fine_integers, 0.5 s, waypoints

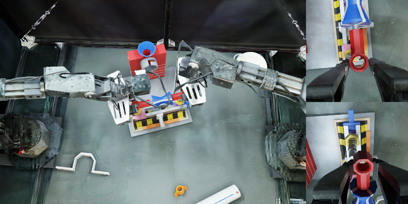R 137 -63 192, -1 -1 -100, -96 -26 1, 26. L 91 96 193, 12 -45 -89, -96 -26 0, 27. Camera -180 24 943, 36 2 -93, 5 -100 0
13669,-6268,19224,24877,-18964,-10,2626,9077,9564,19267,22252,-16990,5492,2678

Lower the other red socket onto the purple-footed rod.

15066,-5383,19378,24923,-19177,-73,0,10312,10050,18921,22169,-16869,5560,0
